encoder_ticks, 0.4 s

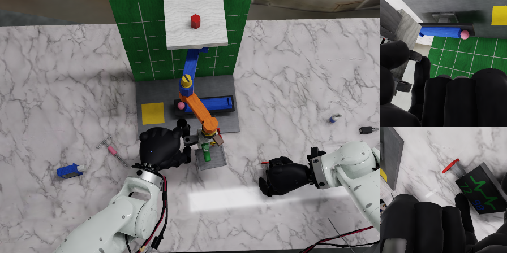R joints -61 -34 29 -69 -133 -11 -72, 354 -263 19, 18 3 -98, 5 -100 -2, 52, tips -30 -122 202, -17 -187 199, -30 -137 94, -13 -136 82, 2 -128 80. L joints 85 -62 -40 -108 50 33 5, 418 -23 160, 15 -75 -65, 99 16 4, 16, tips -27 154 183, -18 167 177, -29 139 86, -18 136 76, 1 130 70. Camera 165 -24 1124, 29 0 -96, -2 -100 0
1359,1662,2376,1268,538,1918,1229,52,-30,-122,202,-17,-187,199,-30,-137,94,-13,-136,82,2,-128,80,3012,1346,1589,814,2617,2422,2102,16,-27,154,183,-18,167,177,-29,139,86,-18,136,76,1,130,70

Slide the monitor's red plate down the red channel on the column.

1361,1650,2373,1289,536,1923,1221,4,-24,-127,201,-10,-176,195,-30,-137,94,-13,-136,82,2,-128,80,3012,1346,1589,814,2617,2422,2102,0,-27,154,183,-18,167,177,-29,139,85,-18,136,76,1,130,70
